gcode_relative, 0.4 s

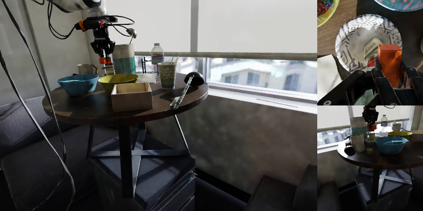R 679 160 128, 0 0 -100, -23 97 0, 29. Camera 64 -607 227, 76 54 -36, 57 -82 -5

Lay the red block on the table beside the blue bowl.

G91 G1 X0.4 Y0.8 Z13.7 A0.0 B0.0 C0.0 S0.2
